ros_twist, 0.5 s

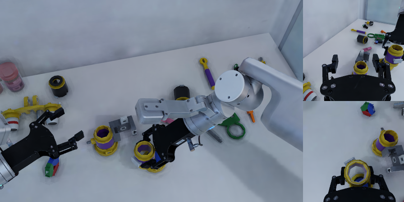R 483 -52 90, -2 71 -70, 100 3 0, 46. L 550 105 161, 49 -87 -8, -87 -49 1, 68. Camera 205 -3 744, 53 -12 -84, -21 -98 0

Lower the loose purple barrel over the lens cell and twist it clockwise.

right_twist: {linear: {x: 0.018, y: -0.036, z: -0.014}, angular: {x: -0.01, y: 0.01, z: 0.28}}
right_gripper: {position: 0.001}
left_twist: {linear: {x: 0.000, y: 0.000, z: 0.000}, angular: {x: 0.00, y: 0.00, z: 0.00}}
left_gripper: {position: 0.069}
